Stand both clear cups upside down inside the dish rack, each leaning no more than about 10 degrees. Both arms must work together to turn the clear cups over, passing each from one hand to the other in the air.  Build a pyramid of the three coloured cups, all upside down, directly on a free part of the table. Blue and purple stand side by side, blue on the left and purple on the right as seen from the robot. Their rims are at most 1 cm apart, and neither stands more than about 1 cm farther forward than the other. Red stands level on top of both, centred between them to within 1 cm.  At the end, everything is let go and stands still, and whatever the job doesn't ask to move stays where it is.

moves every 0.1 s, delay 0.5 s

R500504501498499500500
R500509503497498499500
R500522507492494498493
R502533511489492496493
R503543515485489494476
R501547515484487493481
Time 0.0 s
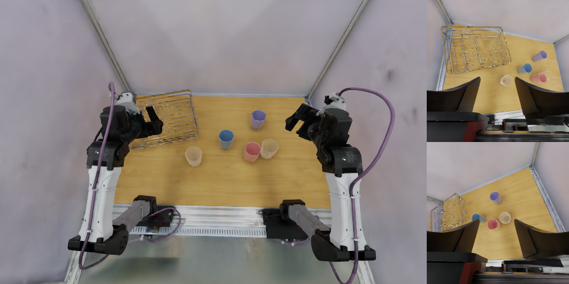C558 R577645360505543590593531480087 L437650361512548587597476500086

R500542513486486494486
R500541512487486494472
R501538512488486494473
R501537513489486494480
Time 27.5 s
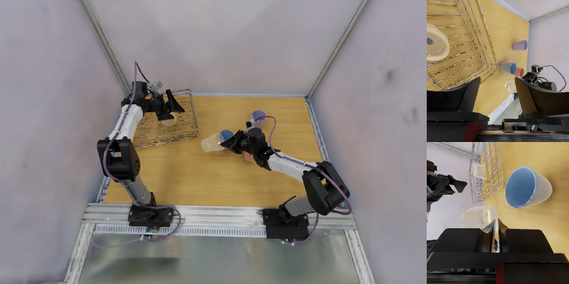C558 R508702371432540561550586499006 L455683400566558548570429490086

R494453505509505533495 L532488474493503472500
R492458504508504530495 L533486476493504473500
R491454505509504528495 L529482484496504476500
R489450504511502523495 L524483490497503479500
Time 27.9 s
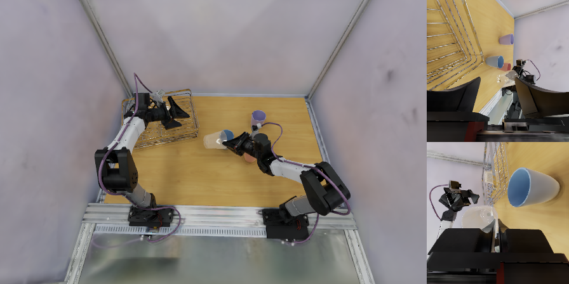C558 R510699371430527566532595496006 L463681390577546545554416494086

R491453503511501518495 L520485492497503482500
R492457503510501514495 L517488493497502485500
R493461503510500512495 L514490494498502487500
R492465503509500511495 L512493495498502489500
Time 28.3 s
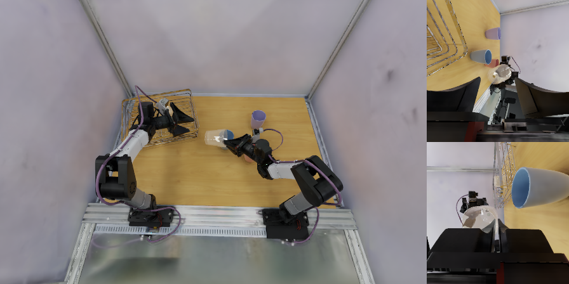C558 R510698372430513570512599493006 L471681382586530542533406500086

R493466503508499510495 L509496497498502491500
R492465502508499509495 L509499497497502492500
R491464502509499509495 L510502497495502492500
R491464503509499509495 L509506498494501493500
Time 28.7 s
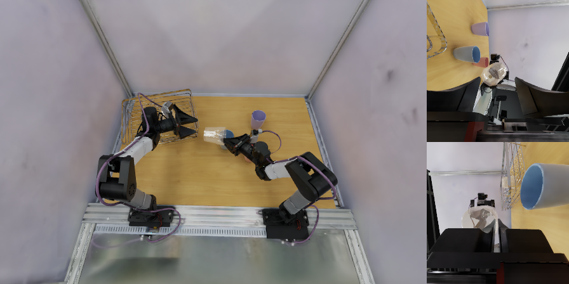C558 R508695373431505572502600495006 L477678379590517540518402502086

R492464503509499509495 L507508500494501495500
R494463504509499509495 L504509503495500497500
R494462504509499509495 L503510505496500498500
R494462504509499509495 L502511505495500499500
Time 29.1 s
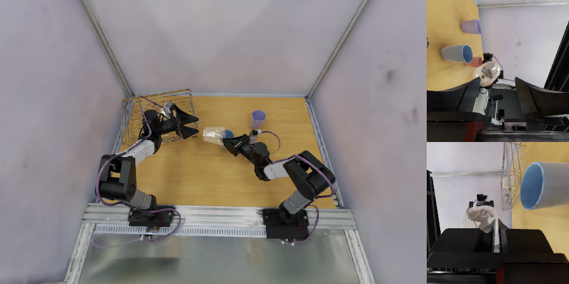C558 R507695373431504573501600495006 L479675378592508539509400500086

R494462504509499509495 L502513505495500500500
R494464503509499509495 L502512503495500500500
R496471501507499507495 L502508501497500500500
R499482499504499504495 L501503501
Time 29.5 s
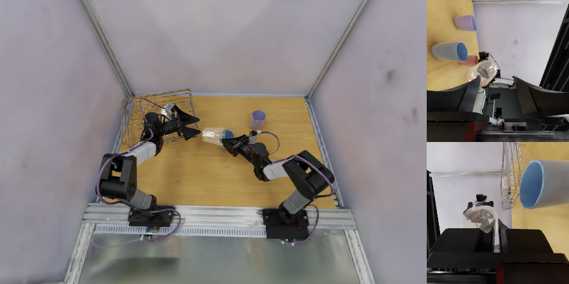C558 R507696373432505573501600495006 L480673376592504538504400501086

R500492499
R501496499
R501497499
hold
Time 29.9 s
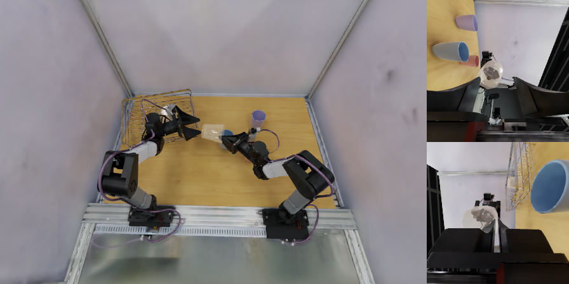C558 R505689374431497573496600500006 L481676377593505538504400504086

hold
R500504500
R499505500
R499505500
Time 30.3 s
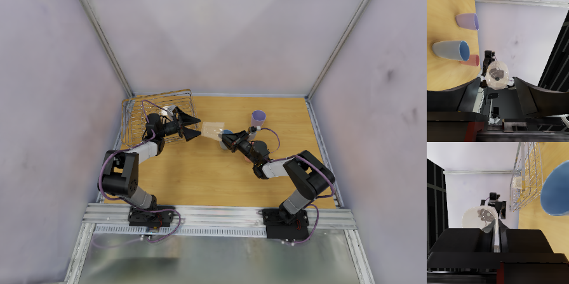C558 R505686374431493572493600503006 L481677377593505537503400505086

R499504500
R500503500
R500502500
hold
hold
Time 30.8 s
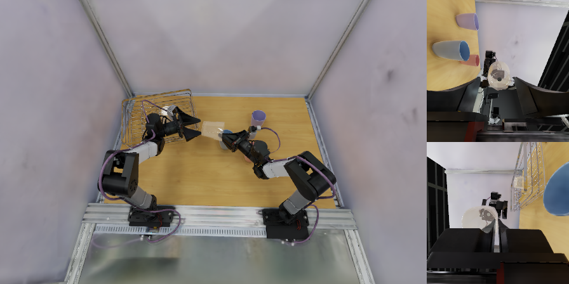C558 R505685374431492572492600503006 L481677377593505537503400506086

hold
hold
L505499499
L511499498
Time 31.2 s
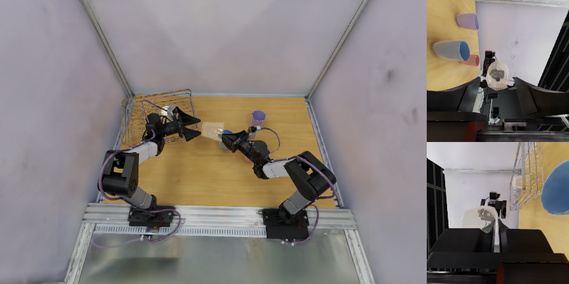C558 R505686374431494572493600502006 L481677377593505537503400506086

L515499497
L517499497
L514499498
L510499500
L509500500
L509499499
L509499498
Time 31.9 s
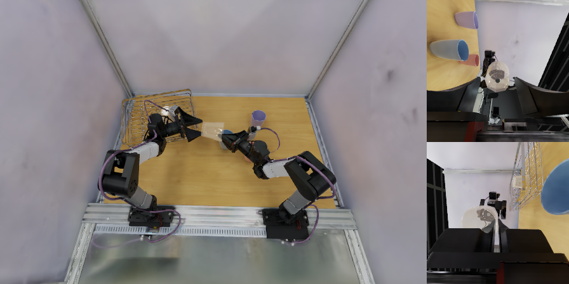C558 R505686374431494572493600502006 L484677376593505536504400505086

L508499498
L506499498
L504499499
L503499499
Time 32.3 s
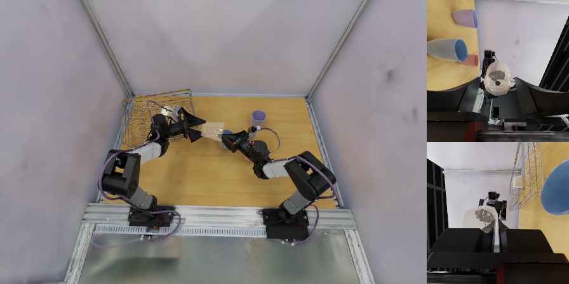C558 R505686374431494572493600502006 L487677376593505537504400505086

L502499499500499500460
L502499499500499500460
L502499498500500500460
L502499498500500500460
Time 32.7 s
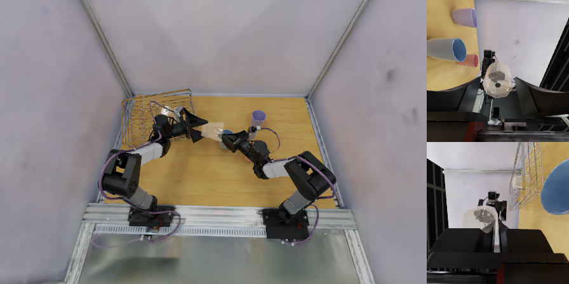C558 R505686374431494572493600502006 L489677375593506537504400505086

L502499498500500500460
L501500498500500500460
L501500498
L501500498
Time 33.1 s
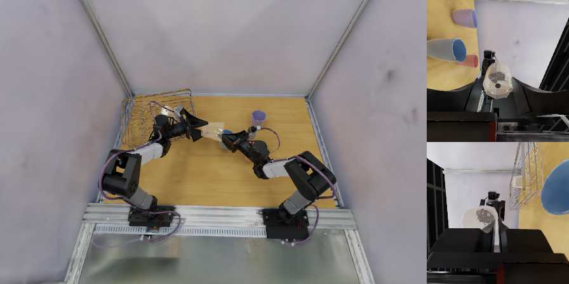C558 R505686374431494572493600502006 L489677375593506537504400505069

L501500498
L501500498
L500500498
L500500498
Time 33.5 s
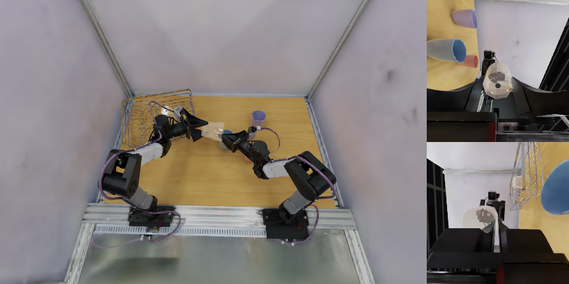C558 R505686374431494572493600502006 L489677375592506538504400505069

L500500498
L500500498
L500500497
L500500498
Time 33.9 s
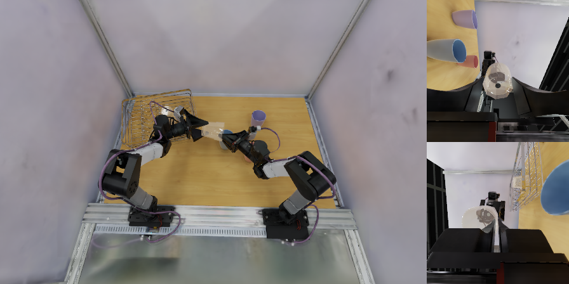C558 R505686374431494572493600502006 L490677376592506538504400506069

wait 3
R500501500500500500529
R499501500500500500529
R500501500500500500526
R499503500 L498499502
R499504500 L497499502
R499505501 L497499502
R499505501 L497499502
R506504499 L494499502
R512505498 L489499503
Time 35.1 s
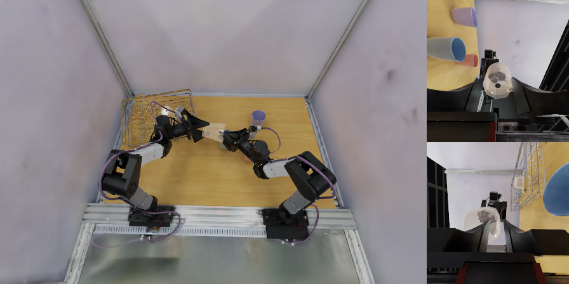C558 R505685374431492572492600503033 L490677375593506537504400506069

R524505495 L483499504
R535505492 L480499504
R538508491498499494500 L483499503501501502490
R533508491498496490500 L487499502501501505490
R520511494496492482500 L491498503502502510490
R511519496495490475500 L492494507503502514490
R503524501493489470500 L490490512505501520490
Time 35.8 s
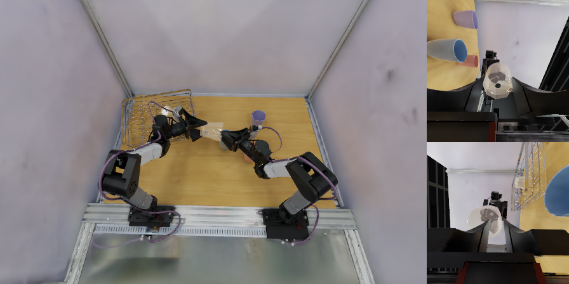C558 R508684374431491572492600504033 L487677376592506538504400505069

R500524504493489467500 L487492515505501524490
R501527507492489466500 L484498515503501528490
R504529507492490465500 L481505517501500530490
R506530509492490465500 L477511519500499532490
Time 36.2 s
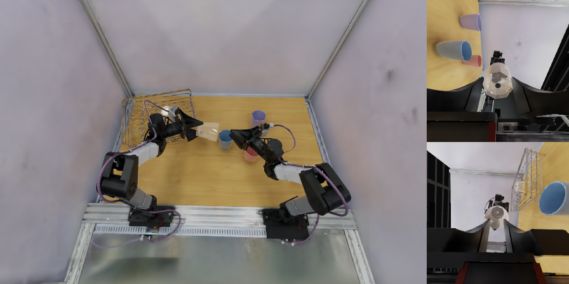C558 R518680373430493571498600508033 L483678377592510539509401505069

R507531510491490465500 L474518522498499533490
R508534513490490464500 L471523525497498533490
R510536514489490464500 L468523526497498533490
R512535513489490464500 L465520527498498533490
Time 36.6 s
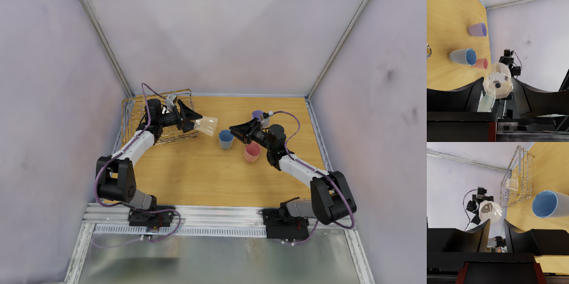C558 R517677376425510565522597510033 L481670381589524540529404494069

R514533511490490465500 L464516529499499533490
R515532509491491464500 L464515528499499533490
R515532506491491464500 L465515527499499533490
R515538503491491464500 L467517523499499533490
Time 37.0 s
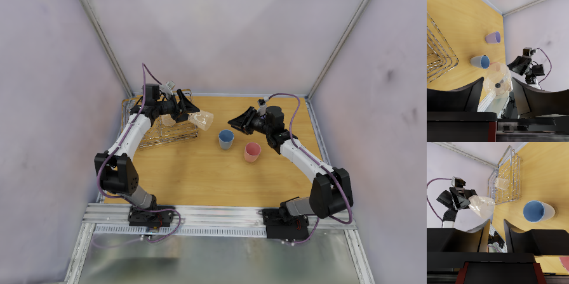C558 R517675383426531560547587513033 L475668389578545543554417488069

R513543499491490464500 L470517520499499533490
R514554496490491464500 L474521516499499532490
R515559495491491464500 L478524514499499532490
R516560494491492466500 L484529510499499530490
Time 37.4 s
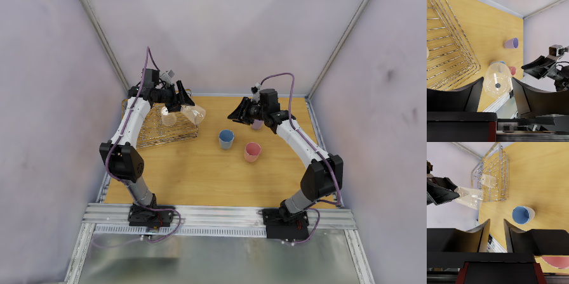C558 R518675391434552554569571516033 L467668400562563547576437485069

R516556494493492470500 L487530509499499527490
R515548495494494474500 L489528508500499522490
R514537495495495480500 L490524508500499517490
R512530495496496482500 L491525508499499514490
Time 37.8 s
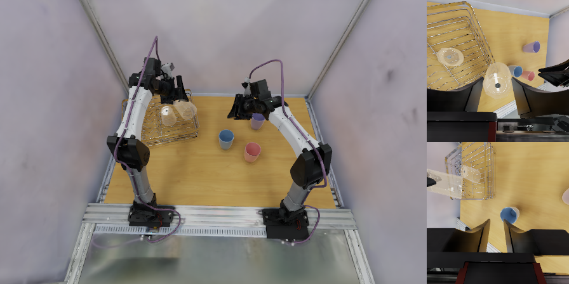C558 R518681395447570549584549521033 L459669408541575552591462484069

R511526495496496483500 L494522509500499512490
R510525495496496483500 L497520510501499511490
R509525495495496484500 L499519510501499510490
R510526494495496484500 L499518510502499509490
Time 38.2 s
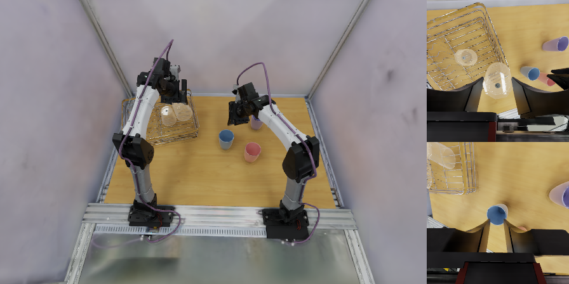C558 R519693395463582543592528526033 L457674409523582553597484483069

R511523493494497487500 L498514510502499507490
R511522492494497487500 L498514510502499506490
R511521493494497486500 L498511509502499506490
R510520493495498488500 L500509509502499505490
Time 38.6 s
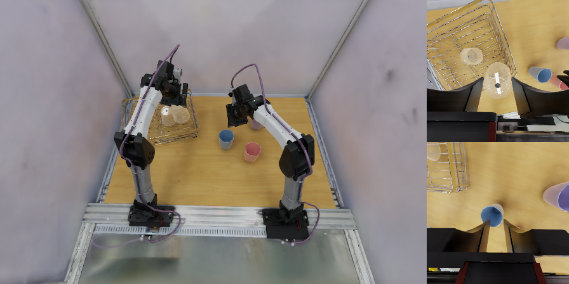C558 R519697395471586542594517530033 L455678410515584552598493483069

R509518492495498490500 L501507507501499504490
R510517491494499492500 L501506506501500503490
R511516492494500493500 L501506506
R510516491494500493500 L501506505
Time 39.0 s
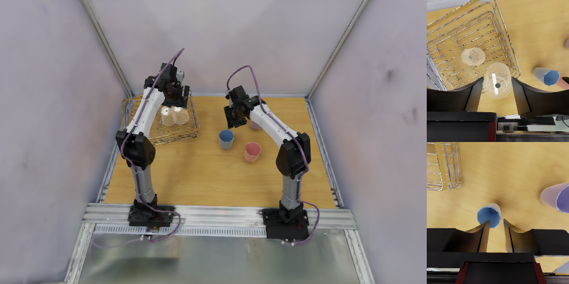C558 R520700395477588541594510532033 L454682411510584553599499483069

R510516492494500494500 L501506505
R508515492494499494500 L501506505
R506512494495499496500 L501507504
R504507496497500497500 L500506503
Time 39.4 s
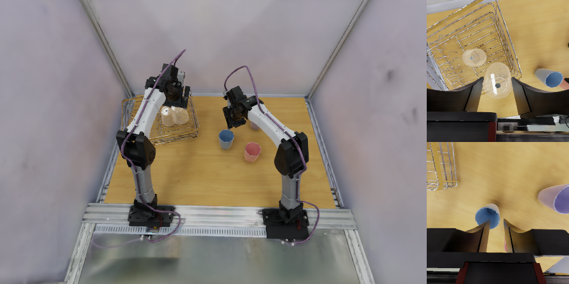C558 R519701395480589542594506533033 L454682411509584554599501483069

R502502498 L500504501
hold
R500498501
R499498501
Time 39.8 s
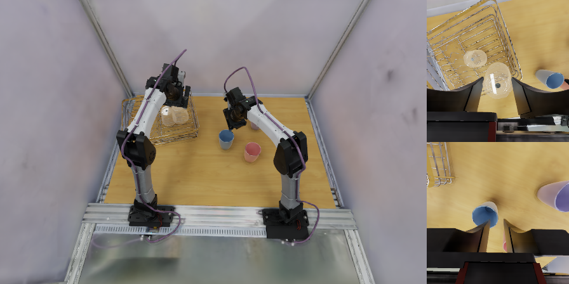C558 R521703394483591538594503533033 L454683412507583555599502483069

R499498501
R499498501
R499498501
R499498501
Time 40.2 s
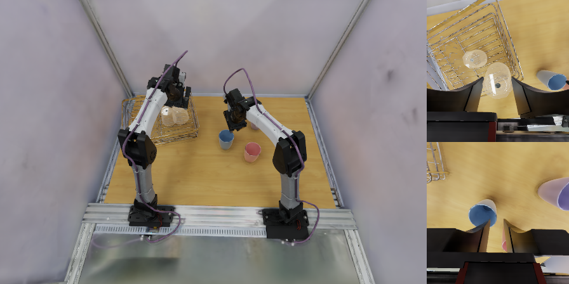C558 R522705393486592536594501534033 L454684413507584554599503483069

R499498501
R499498501
hold
R499498500
R499498500
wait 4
R498501501 L500505501501499500490
R497505501 L499512502
R496509500 L498519503502499499490
R496514500 L498518505505499499490
R498518498 L499515507507499498490
R499519499 L499511509509499498490
R499519500 L499509511509499498490
R499518500 L499511510508499498490
R499516501 L499510510507499498490
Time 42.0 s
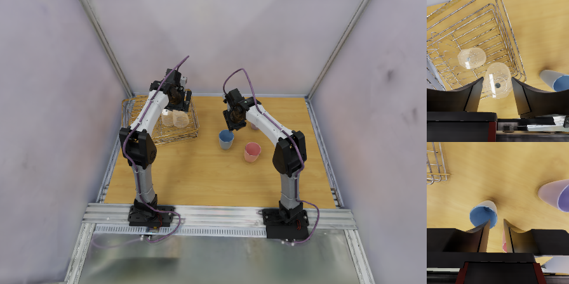C558 R521706394485592537594502534033 L454692412506586550598503483069

R500516500 L499509509507499498490
R500515500 L499505508507499499490
R500514500 L499503508506499499490
R500512500 L498498508506499499490
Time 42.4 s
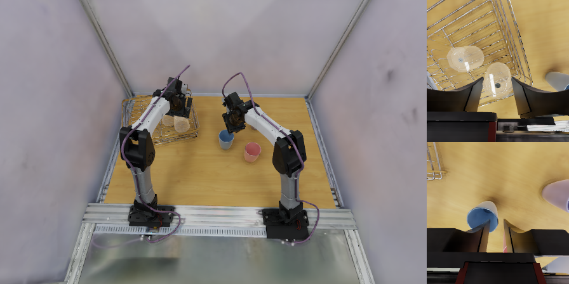C558 R521710393485592537594502534033 L454702411506586551598503483069

R500510500 L498495508506499499490
R501510499 L498494507505499499490
R501509498 L498495507505499499490
R501509498 L498495507504499499490
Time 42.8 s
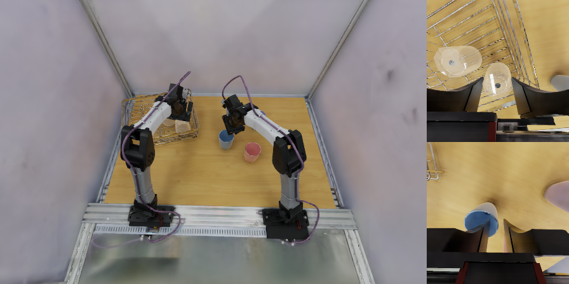C558 R521714393485592537594502534033 L454709412506585552598503483069

R502508498 L498495507504499499490
R501508498498501500466 L498495507504499499518
R502508498498501500466 L498495507504499499518
R501506498499500500478 L499495506504499499518
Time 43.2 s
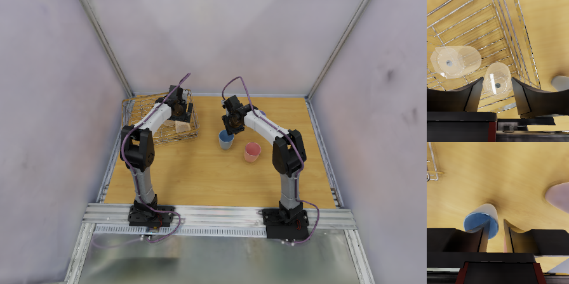C558 R520715394484591538594502534033 L454710412507585553598503483069

R501505499 L499497501
R501505498 L498499497
R501505499 L497499496
R501505499 L498499497
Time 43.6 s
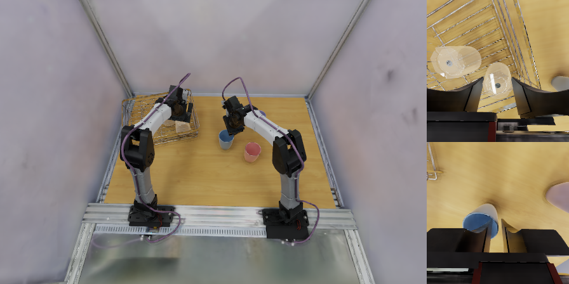C558 R520715394484591538594502534013 L455710413507584554599503483076

R501498499 L498493497
R501492499 L498488497
R501479498499500502496 L498475497
R501467498499501504496 L498460499
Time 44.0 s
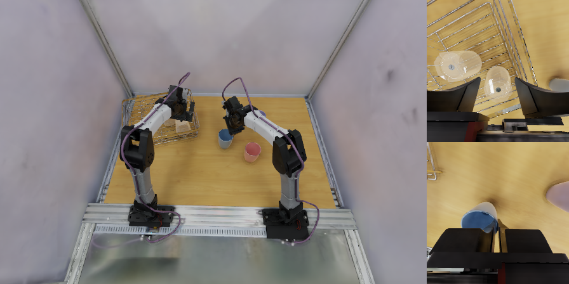C558 R521715394485591538594502534005 L455709414508582557599503483086

R502459497499502512496 L499448501
R501454497500503520496 L498446499
R503459495500504527496 L498458493496500497500
R504464493500505531500 L499471489494501494500
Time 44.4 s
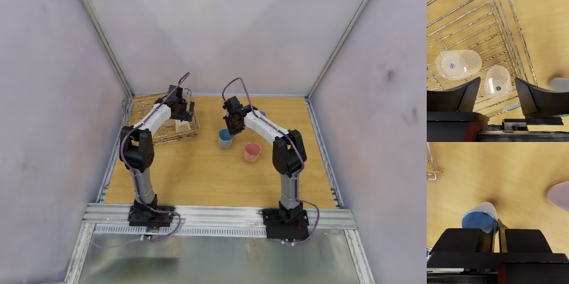C558 R521715394485591538594502534005 L455708413507582557599503483086

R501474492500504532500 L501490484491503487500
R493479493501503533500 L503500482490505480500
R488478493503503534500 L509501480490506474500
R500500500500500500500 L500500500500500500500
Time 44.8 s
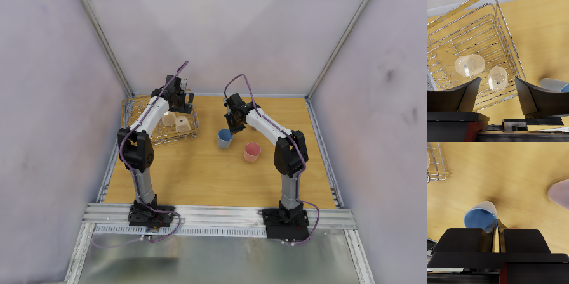C558 R521710393478591536594510532002 L455693416508579560599502483086

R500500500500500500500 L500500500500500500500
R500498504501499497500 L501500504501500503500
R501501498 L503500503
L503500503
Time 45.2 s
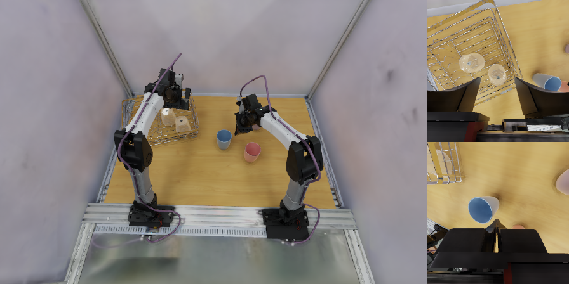C558 R525707389460584536591534523000 L453688414516580557598493482086

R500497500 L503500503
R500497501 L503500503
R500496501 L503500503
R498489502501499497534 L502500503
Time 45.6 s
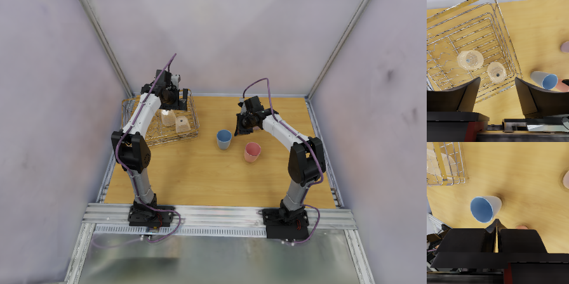C558 R524708388457583537590537521000 L452688412518581556598490483086

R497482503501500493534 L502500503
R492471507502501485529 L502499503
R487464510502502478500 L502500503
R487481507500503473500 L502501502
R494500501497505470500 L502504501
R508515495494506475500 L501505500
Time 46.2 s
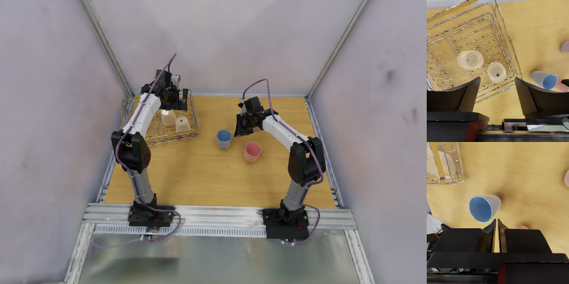C558 R525708388458583536591537520018 L452688412518581556598490483086

R515520494494507481500 L501505501
R516516495496506487500 L501504500
R512511499499505491500 L500502500
R508511500499504493500
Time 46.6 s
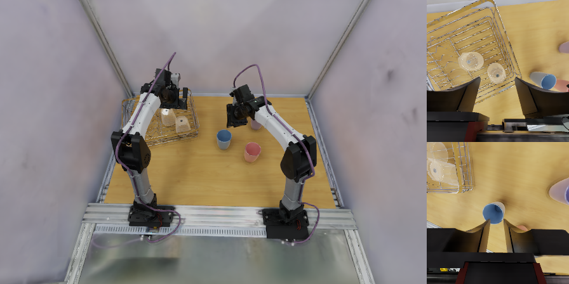C558 R517695393469585542594522524033 L453686413519580557598490483086

R507512500499504494500
R505515499498503495500
R504517498498503496500
R503516498498502497500
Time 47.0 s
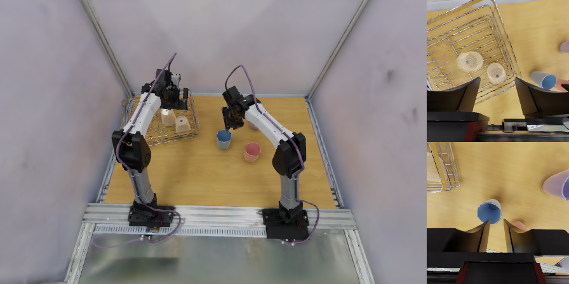C558 R518699392485591539597507522033 L453688413519581556598490482086

R501513500499502497500
R500507502
R500505502
R500505502
